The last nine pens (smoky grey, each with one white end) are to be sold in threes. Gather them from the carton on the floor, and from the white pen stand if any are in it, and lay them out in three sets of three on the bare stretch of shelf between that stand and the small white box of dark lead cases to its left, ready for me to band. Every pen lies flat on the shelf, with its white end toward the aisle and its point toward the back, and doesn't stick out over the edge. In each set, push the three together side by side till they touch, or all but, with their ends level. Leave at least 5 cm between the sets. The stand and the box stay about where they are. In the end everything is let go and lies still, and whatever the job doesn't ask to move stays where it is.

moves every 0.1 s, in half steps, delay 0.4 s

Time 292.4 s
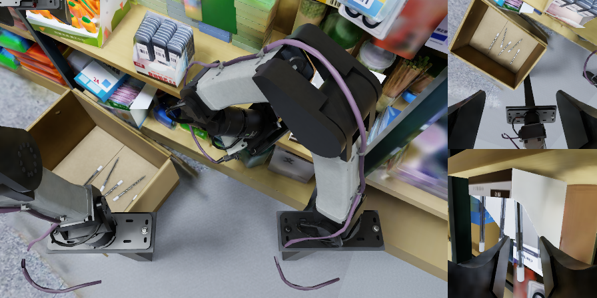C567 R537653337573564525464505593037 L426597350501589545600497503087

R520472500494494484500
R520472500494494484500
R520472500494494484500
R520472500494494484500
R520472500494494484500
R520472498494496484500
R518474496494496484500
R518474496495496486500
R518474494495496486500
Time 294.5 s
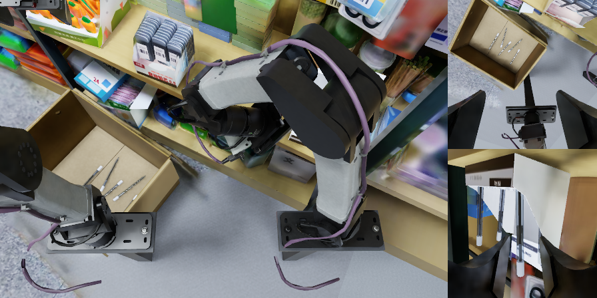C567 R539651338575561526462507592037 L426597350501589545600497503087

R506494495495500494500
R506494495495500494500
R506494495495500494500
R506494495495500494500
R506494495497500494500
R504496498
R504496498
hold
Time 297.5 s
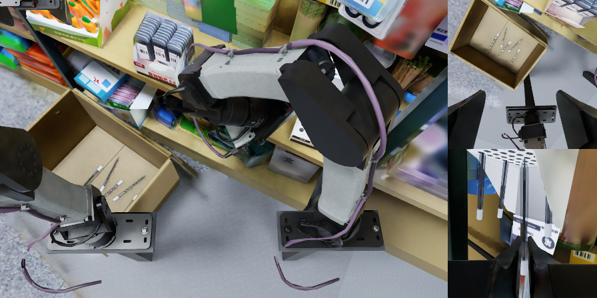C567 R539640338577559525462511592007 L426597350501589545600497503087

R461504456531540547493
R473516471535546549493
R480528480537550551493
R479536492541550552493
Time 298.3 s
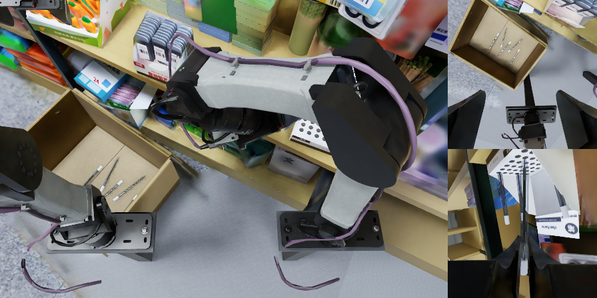C567 R533636329566570528478483596007 L426597350501589545600497503087

R461542528552546557493
R461536532554548557493
R459532536554548557493
R458528540556548557493
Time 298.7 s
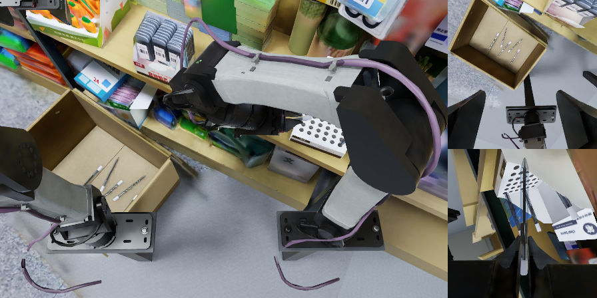C567 R534639329556577531506459591007 L426597350501589545600497503087

R456524543556548557493
R454520545556548557493
R452518547556550557493
R451516549556552557493
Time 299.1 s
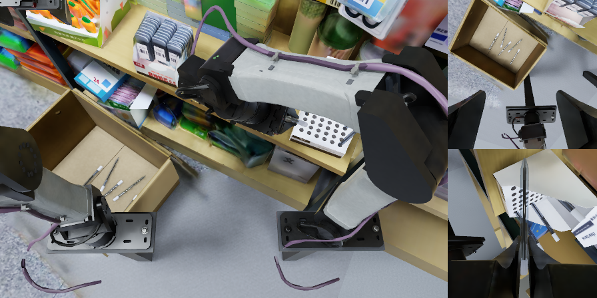C567 R533642331549580535531447579007 L426597350501589545600497503087

R449514551554552559493
R449510553554552559493
R449508555554552561493
R447504557554552561493
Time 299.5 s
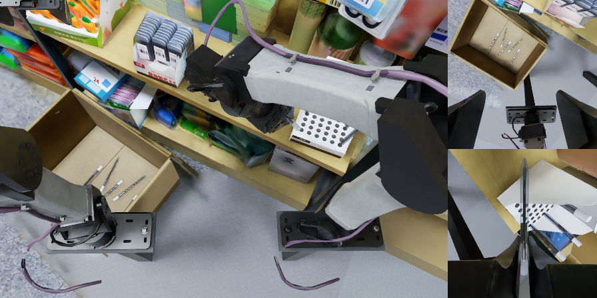C567 R531645334540581543560441554007 L426597350501589545600497503087

R446504562554554561493
R444502564554554563493
R444500566552554563493
R444500568552554563493
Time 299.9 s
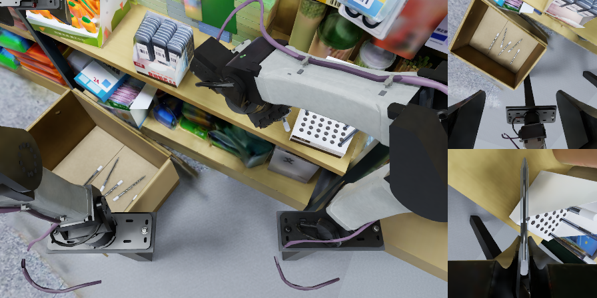C567 R528647337535579549581447527007 L426597350501589545600497503087

R443500572552554563493
R445504572550552559493
R447508574548550558493
R451520571541546550493
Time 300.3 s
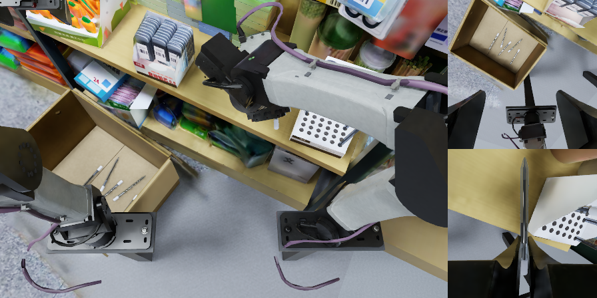C567 R526649341533577555593463497007 L426597350501589545600497503087

R457532569536544543493
R462540562525534534493
R465540556521526526493
R468526541514516521493
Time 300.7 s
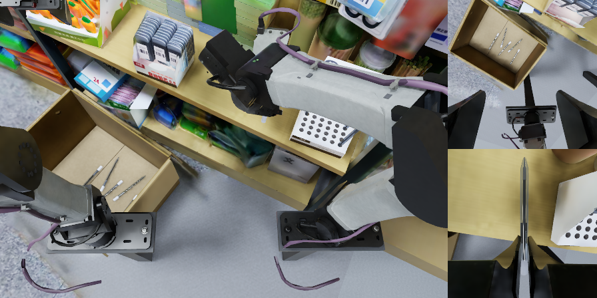C567 R523651346531574560594484471007 L426597350501589545600497503087

R469518529510508517493
R471508527512504515493
R471506527512502515493
R471506527512502515493
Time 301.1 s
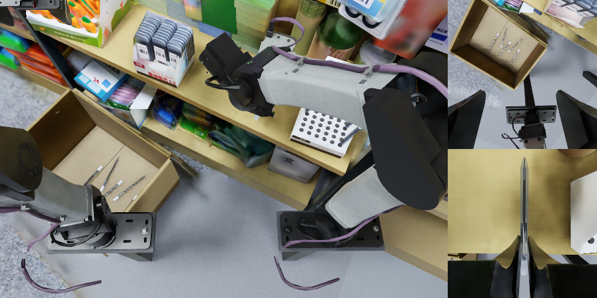C567 R522657350534574558590493456007 L426597350501589545600497503087

R471506527512502515493
R471504529512502515493
R469504529512502515493
R473504527509502513493
R474504525509502513493
R474502525509502513493
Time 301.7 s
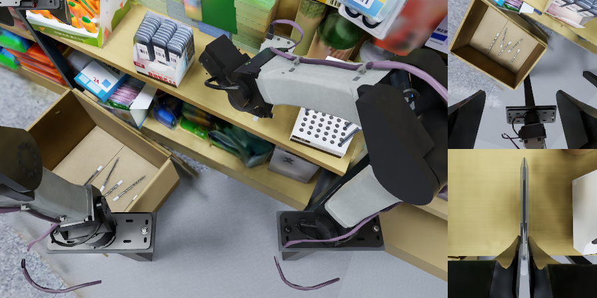C567 R522658350535574558589494455007 L426597350501589545600497503087

R474502525509502513493
R474502525509502513493
R474502525509502513493
R474502525509502513493
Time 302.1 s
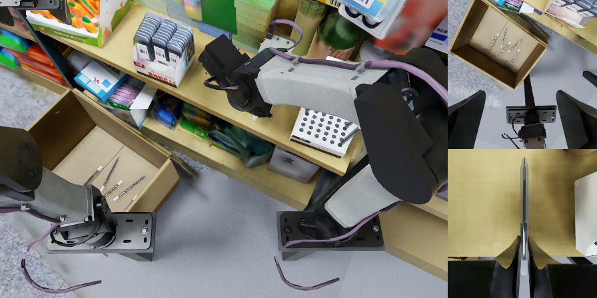C567 R522658350534574558589494455007 L426597350501589545600497503087

R474502525509502513493
R476502522509502513493
R478498518507502511493
R483498512505500510493
R487498507503500506493
R489498507503500506493
R489498507
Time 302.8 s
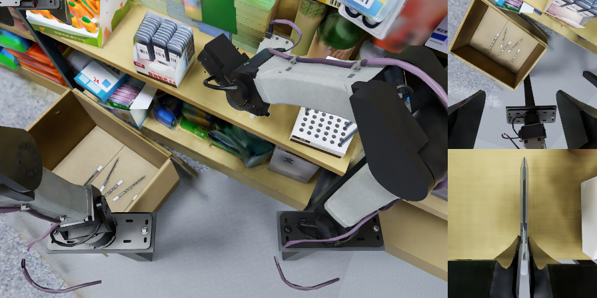C567 R520659352533573560589497454007 L426597350501589545600497503087

R489498507
R489498507
R489498507
R489498507
R490498505
R492496505
R494496505
R494496503
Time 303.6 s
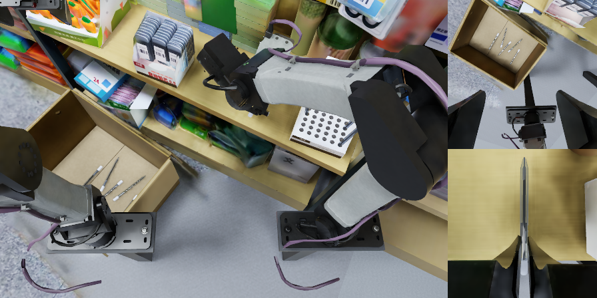C567 R520659352532573560589499454007 L426597350501589545600497503087

R496496502
R496496502
R496496502
R496496502
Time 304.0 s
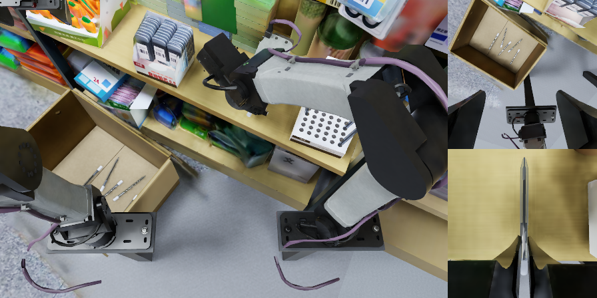C567 R519659353531573560589500454007 L426597350501589545600497503087

R496496502
R496496502
R496496502
R496496502
R496496502
R494500519500502500493
R491506535500506500493
R496514539498508496493
R503522532495508494493
R506522523493506495493
R508520521495506494493
R506516516496504496493
R503516508496502496493
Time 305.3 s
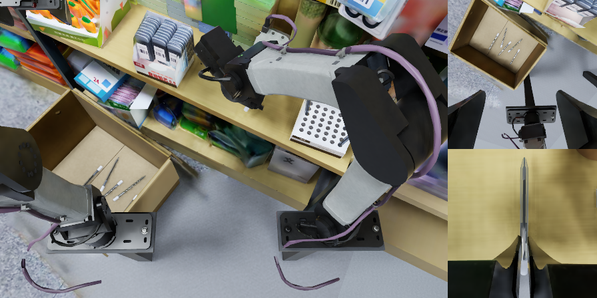C567 R518661357533574559587499451007 L426597350501589545600497503087

R502514504
R500512504496500496493
R500510504
R500510504
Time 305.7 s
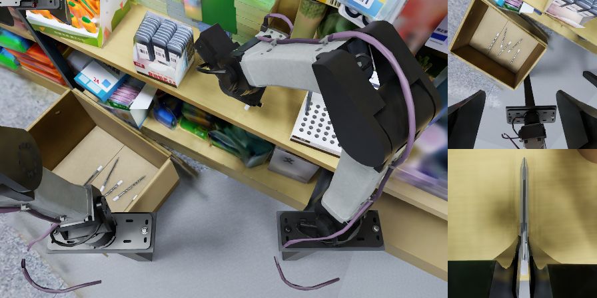C567 R519664360537575555586496449007 L426597350501589545600497503087

R502510502496500496493
R502510502
R511516493493502495493
R518522482491502493493
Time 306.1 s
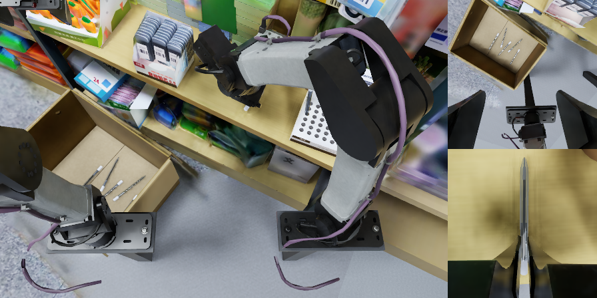C567 R519666360538575554586494449007 L426597350501589545600497503087

R519518484493502493493
R519516484493500493493
R519514484493500493493
R519514484493500493493
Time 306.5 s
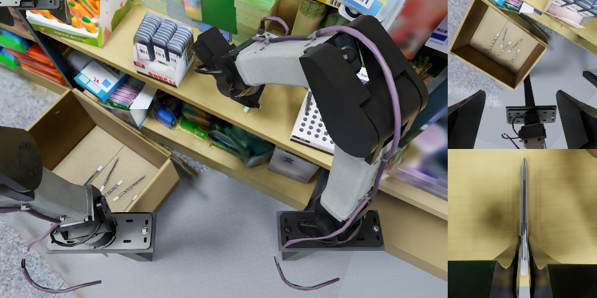C567 R518668360538575553586493449007 L426597350501589545600497503087

R519514484493500493493
R519514484493500493493
R519514484493500493493
R517514484493500495493
R513510489495500494493
R511510491496500496493
R511510491496500496493
R511510491496500496493
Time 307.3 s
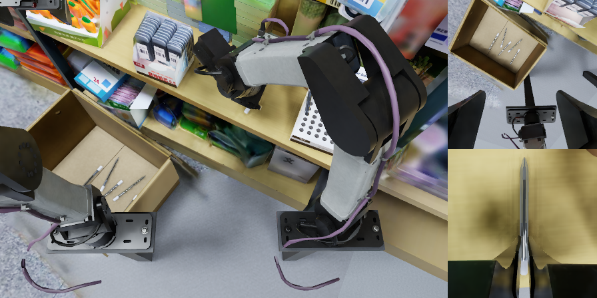C567 R519668359539576553585492449007 L426597350501589545600497503087

R511510491496500496493
R511510491496500496493
R511510491496500496493
R511510489495500494493
R511510489495500494493
R511510491496500496493
R511510491
R507500471498496498493
R503494451500490500493
R503492453500490500493
R504490463498492498493
R500490482
R501490486
R496490496
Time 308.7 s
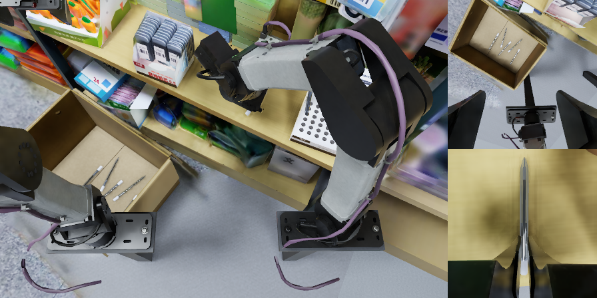C567 R520668357538575554586493449007 L426597350501589545600497503087

R493490507498500500493
R493490507
R493490507
R491490507
R491490509
R489490509
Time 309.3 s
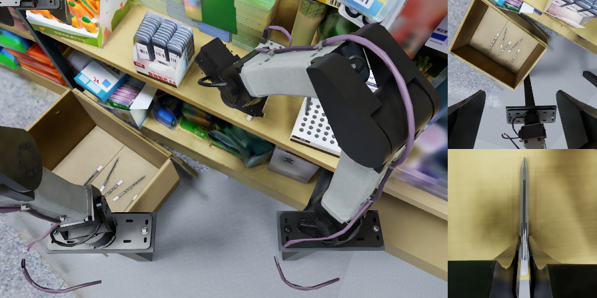C567 R520668355538575554587492450007 L426597350501589545600497503087

R491490509
R491490509
R491490509
R491490509
R491490509
R489490509
R489490509
R493494507
R496498502
hold
